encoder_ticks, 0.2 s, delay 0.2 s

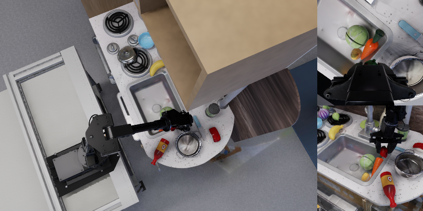R joints -7 17 16 8 63 -48, 316 -23 136, -9 11 -99, 60 -79 -14, 26. Camera 202 -130 1060, 9 21 -97, 91 -41 0
1966,2242,2226,2136,2767,1504,26

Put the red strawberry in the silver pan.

1875,2256,2209,2119,2715,1536,0
